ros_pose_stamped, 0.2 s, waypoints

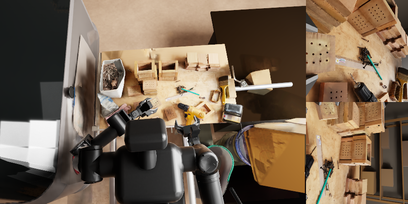R 248 -223 140, 94 16 -29, 16 -99 -3, 107. L 359 -40 69, 51 -65 -56, -85 -49 -21, 65. Camera 1 -27 1258, 30 -1 -95, -6 -100 -1
right_pose: {position: {x: 0.2478, y: -0.2225, z: 0.1400}, orientation: {x: -0.801, y: -0.056, z: -0.593, w: 0.058}}
right_gripper: {position: 0.1066}
left_pose: {position: {x: 0.3587, y: -0.0401, z: 0.0690}, orientation: {x: 0.739, y: -0.484, z: 0.443, w: 0.151}}
left_gripper: {position: 0.0655}

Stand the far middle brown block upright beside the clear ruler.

left_pose: {position: {x: 0.3582, y: -0.0459, z: 0.0871}, orientation: {x: 0.625, y: -0.624, z: 0.465, w: 0.065}}
left_gripper: {position: 0.0239}
